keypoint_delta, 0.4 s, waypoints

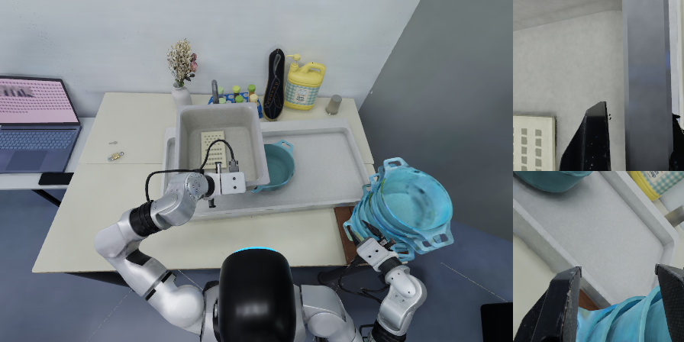R 307 638 212, -31 35 88, 62 -62 47, 35. L -38 603 318, 47 76 45, 11 46 -88, 15. Camera 868, 5 86 51, 100 -5 0

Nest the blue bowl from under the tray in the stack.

R416598601516534485489511497 L500500500499493513502507486
